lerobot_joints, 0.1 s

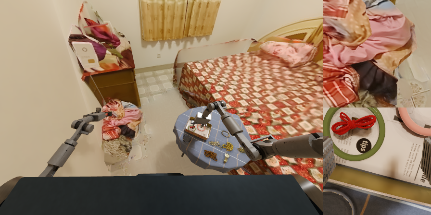R joints -73 92 93 -77 11 80 26, 542 -318 95, 18 -4 -98, -23 -97 -1, 59. L joints 74 104 -95 -80 9 44 -19, 612 441 195, 75 0 -66, 1 -100 1, 81. Torso joints 180. Base. Camera 60 -1 911, 64 -1 -76, -1 -100 1
{"right_j1.pos": -73.3, "right_j2.pos": 92.4, "right_j3.pos": 92.6, "right_j4.pos": -77.0, "right_j5.pos": 11.3, "right_j6.pos": 80.1, "right_j7.pos": 25.7, "right_grip.pos": 73, "left_j1.pos": 74.0, "left_j2.pos": 103.6, "left_j3.pos": -95.1, "left_j4.pos": -79.8, "left_j5.pos": 9.0, "left_j6.pos": 43.5, "left_j7.pos": -18.6, "left_grip.pos": 100, "t1.pos": 180.0, "forward.pos": 0.0, "left.pos": 0.0, "turn_left.pos": 0.0}

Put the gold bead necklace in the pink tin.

{"right_j1.pos": -79.2, "right_j2.pos": 90.3, "right_j3.pos": 95.5, "right_j4.pos": -84.6, "right_j5.pos": 12.7, "right_j6.pos": 82.6, "right_j7.pos": 28.4, "right_grip.pos": 79, "left_j1.pos": 74.0, "left_j2.pos": 103.6, "left_j3.pos": -95.1, "left_j4.pos": -79.8, "left_j5.pos": 9.0, "left_j6.pos": 43.5, "left_j7.pos": -18.6, "left_grip.pos": 100, "t1.pos": 180.0, "forward.pos": 0.0, "left.pos": 0.0, "turn_left.pos": 0.0}
